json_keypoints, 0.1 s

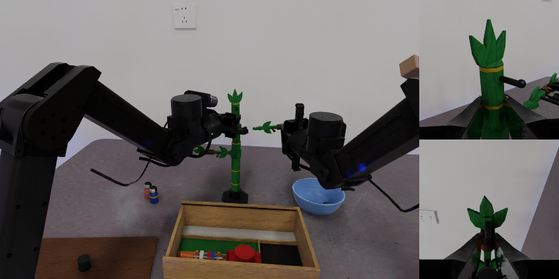R 534 -103 223, 94 34 1, 2 -5 -100, 13. L 515 26 252, 85 -53 3, -53 -85 3, 20. Camera -195 -17 478, 92 14 -38, 15 -99 0
{"right": {"points": [420.8, -143.4, 222.0, 533.3, -102.0, 239.2, 534.1, -103.5, 206.3]}, "left": {"points": [412.7, 88.8, 249.1, 504.3, 8.8, 252.8, 525.1, 42.5, 251.6]}}

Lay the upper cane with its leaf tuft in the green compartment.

{"right": {"points": [423.7, -150.9, 224.9, 534.9, -105.9, 235.7, 535.4, -106.8, 215.7]}, "left": {"points": [414.3, 89.9, 248.1, 506.4, 11.9, 251.6, 521.5, 34.4, 250.8]}}
